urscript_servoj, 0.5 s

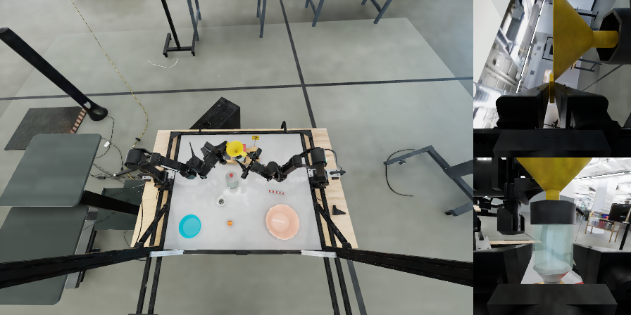R joints -2 114 39 85 29 166, 100 4 186, 52 85 14, 83 -53 17, 48. L joints 1 90 36 67 -51 -88, 133 73 280, 77 -62 15, 2 -21 -98, 6. Camera -295 0 1026, 42 2 -91, 0 -100 -3
servoj([-0.0262, 1.9830, 0.6749, 1.4844, 0.5051, 2.8999]) # right
rq_move(100) # right
servoj([0.0156, 1.5776, 0.6327, 1.1687, -0.8820, -1.5357]) # left
rq_move(236) # left

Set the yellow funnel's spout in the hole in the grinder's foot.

rq_move(235) # right
servoj([0.0160, 1.6109, 0.6255, 1.2099, -0.8820, -1.5361]) # left
rq_move(255) # left
